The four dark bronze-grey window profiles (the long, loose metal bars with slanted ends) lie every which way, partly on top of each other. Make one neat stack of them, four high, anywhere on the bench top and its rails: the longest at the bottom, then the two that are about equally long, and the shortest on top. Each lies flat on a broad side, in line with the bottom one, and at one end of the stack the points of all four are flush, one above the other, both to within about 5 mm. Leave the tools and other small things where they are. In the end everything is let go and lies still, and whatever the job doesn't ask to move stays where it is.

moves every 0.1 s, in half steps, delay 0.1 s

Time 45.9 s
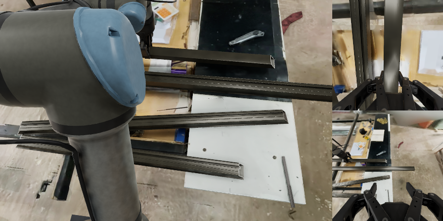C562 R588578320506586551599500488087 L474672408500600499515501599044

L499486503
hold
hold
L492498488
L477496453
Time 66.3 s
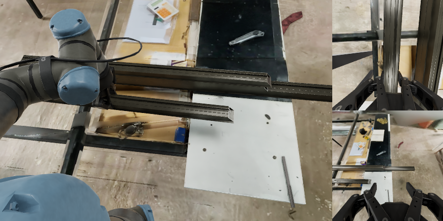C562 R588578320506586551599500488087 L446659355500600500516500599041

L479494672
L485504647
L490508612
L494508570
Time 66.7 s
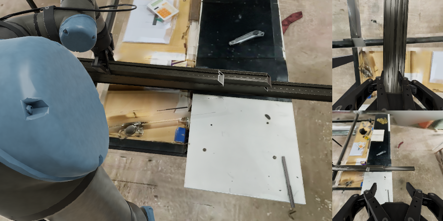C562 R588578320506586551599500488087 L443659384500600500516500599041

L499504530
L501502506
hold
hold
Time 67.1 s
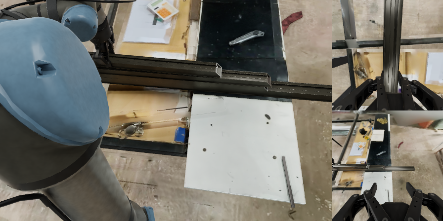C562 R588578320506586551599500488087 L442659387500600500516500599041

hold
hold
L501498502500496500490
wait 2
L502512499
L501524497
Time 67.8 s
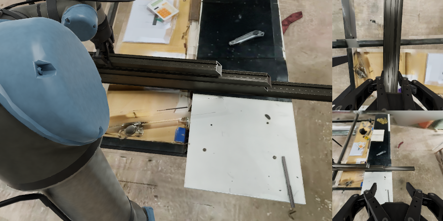C562 R588578320506586551599500488087 L442659388500600500514500599041

L501528497
L499524498
L500520500
L499514498
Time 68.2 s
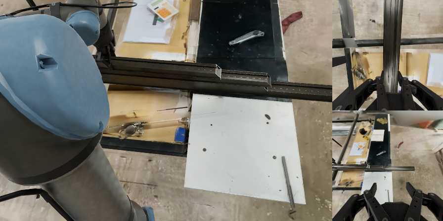C562 R588578320506586551599500488087 L442664387500600500515500599041

L500508500
L500504500500500500516
L500502500500500500516
L500502500500500500516
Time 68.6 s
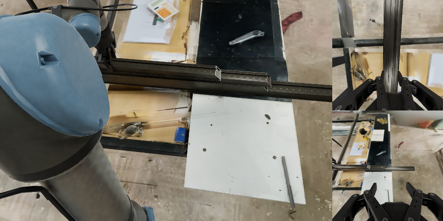C562 R588578320506586551599500488087 L442665387500600500515500599047

L499502498500498500509
hold
hold
hold
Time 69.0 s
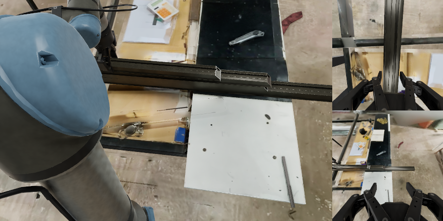C562 R588578320506586551599500488087 L443665387500600500514500599057

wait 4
L500480500
L500462500
L501436502500500500519
L501426502500500500519
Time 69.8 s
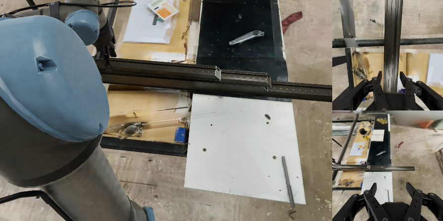C562 R588578320506586551599500488087 L442661387500600500514500599057

L501414502500500500518
L500412500500500500506
L500412500
L500416500
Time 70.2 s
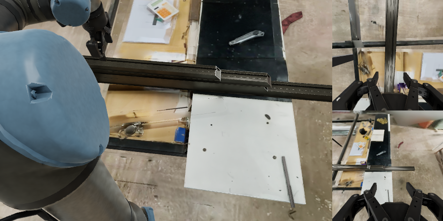C562 R588578320506586551599500488087 L442644387500600500514500599076

L500428500
L500440500
L500466500
L500484500
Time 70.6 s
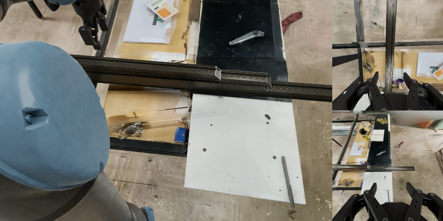C562 R588578320506586551599500488087 L442633387500600500514500599076

hold
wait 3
L501512502500500500492
L501524502500500500492
L500536500500500500492
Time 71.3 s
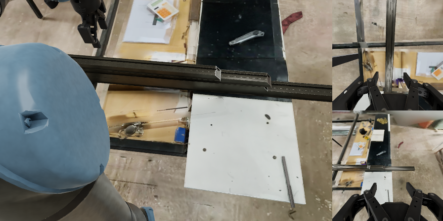C562 R588578320506586551599500488087 L442634387500600500514500599068

L500538500
L500538500
L500536500
L501538497
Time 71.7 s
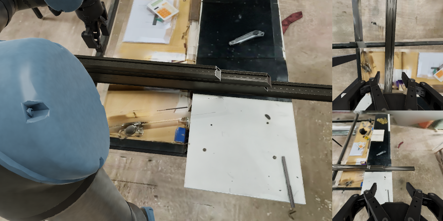C562 R588578320506586551599500488087 L442640387500600500514500599067

L502538499
L500528500
L500526500
L502528499
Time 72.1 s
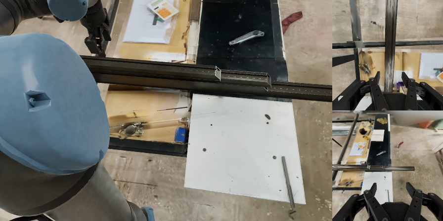C562 R588578320506586551599500488087 L442644388500600500514500599067

L502538499
L502538499
L502538499
L502536499
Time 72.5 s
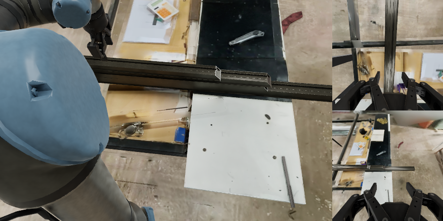C562 R588578320506586551599500488087 L442650388500600500514500599067

L502536499
L502536499
L502528499
L501526497
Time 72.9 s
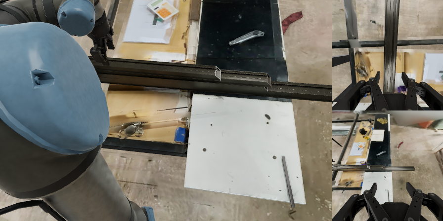C562 R588578320506586551599500488087 L442656388500600500514500599067

L501524497
L501526497
L502524499
L502522499
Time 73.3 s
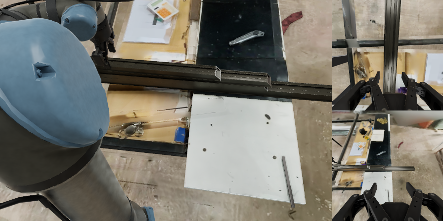C562 R588578320506586551599500488087 L442659388500600500514500599067

L502518499
L502516499500500500490
L501516497500500500490
L501516497498500501490
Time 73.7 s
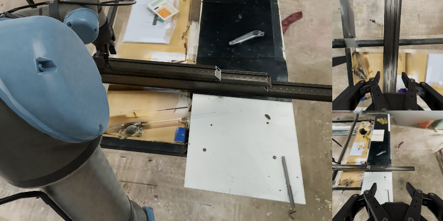C562 R588578320506586551599500488087 L442662388500600501514499599058

L502516499
L500514500
L500512500
L502510499
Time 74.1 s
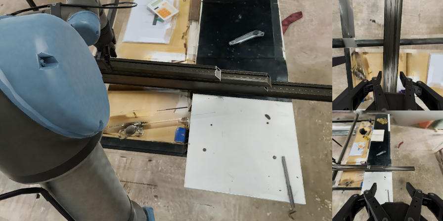C562 R588578320506586551599500488087 L442663388499600500514500599057

L501510497
L501508497500500500467
L501506497500500500467
L502504499500500500468
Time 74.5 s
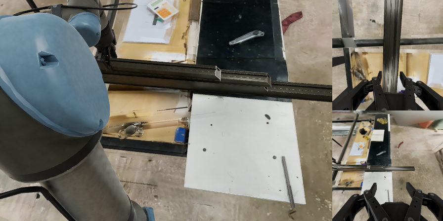C562 R588578320506586551599500488087 L442664387499600500514500599042

L500502500499500498483
L500502500499500498484
L500502500500500500484
hold
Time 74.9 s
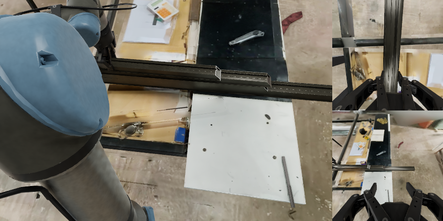C562 R588578320506586551599500488087 L442664388500600500514500599041

hold
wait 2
L501498497
L501492497
L501486497
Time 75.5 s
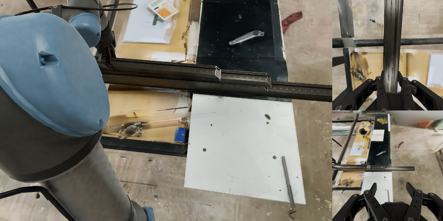C562 R588578320506586551599500488087 L442664387499600500514500599041

L500480500
L499482503
L501490502
L501494502
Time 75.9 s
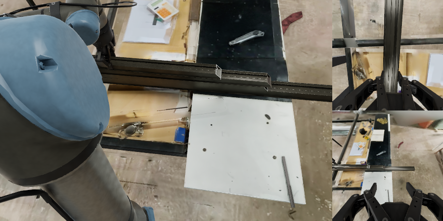C562 R588578320506586551599500488087 L442662387500600500514500599041

L501496502
L501496502
L500496500
L500496500
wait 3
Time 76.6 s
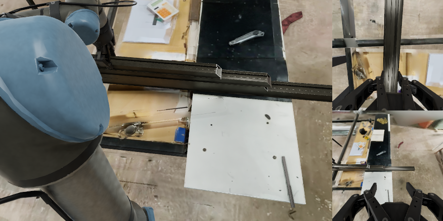C562 R588578320506586551599500488087 L443662387499600500514500599041

hold
L500500500500498500490
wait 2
L500502500
L500504500
L500506500
L500506500
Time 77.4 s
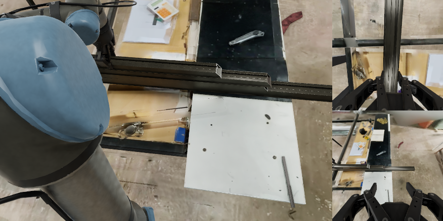C562 R588578320506586551599500488087 L443662387499600501513500599041

L500508500
L500508500
L500510500
L500510500
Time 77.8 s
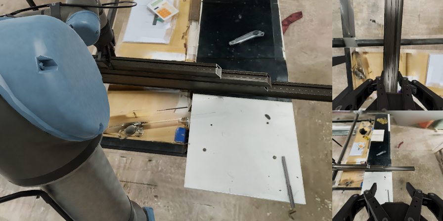C562 R588578320506586551599500488087 L443663387499600501513499599041

L499510498
L499508498
L500508500
L500508500
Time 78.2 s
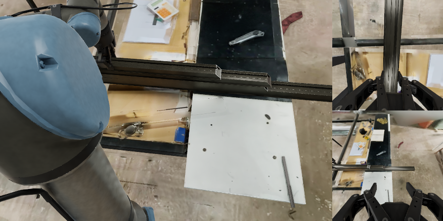C562 R588578320506586551599500488087 L442664387499600501513500599041

L500508500
L500506500
L500504500
hold
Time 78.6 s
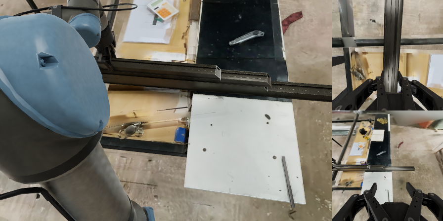C562 R588578320506586551599500488087 L443664387499600500513500599041

hold
L500504500500500500516
L500504500500500500516
L502486499500500500516
L501466497500500500509
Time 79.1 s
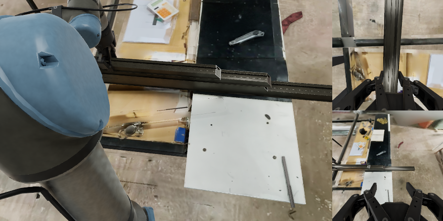C562 R588578320506586551599500488087 L442664387499600501513499599052

L500440500500500500518
L500430500500500500519
L500420500500500500519
L500418500500500500508
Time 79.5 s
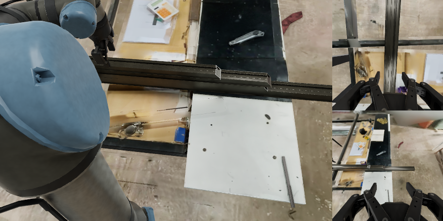C562 R588578320506586551599500488087 L443653387499600500513500599076

L500418500
L500422500
L500432500
L500442500
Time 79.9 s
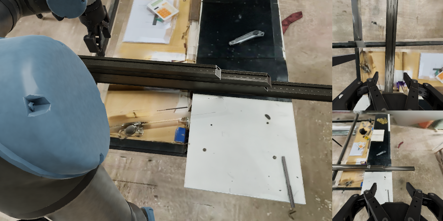C562 R588578320506586551599500488087 L443639387500600500513500599076

L500468500
L500484500
hold
hold
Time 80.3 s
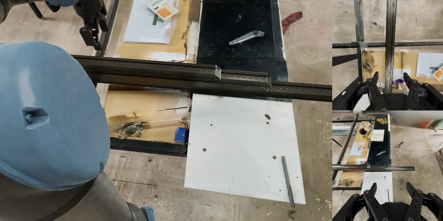C562 R588578320506586551599500488087 L442635387499600500513500599076

hold
hold
hold
hold
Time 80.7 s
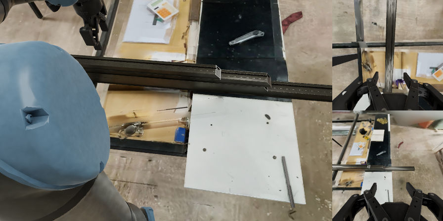C562 R588578320506586551599500488087 L442635387499600500513500599076

hold
hold
hold
hold
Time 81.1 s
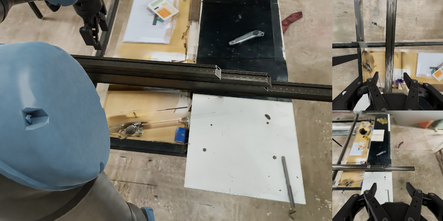C562 R588578320506586551599500488087 L443635387499600500513500599076

hold
hold
hold
hold
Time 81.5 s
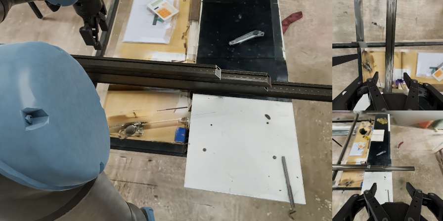C562 R588578320506586551599500488087 L443635387499600500513500599076

done
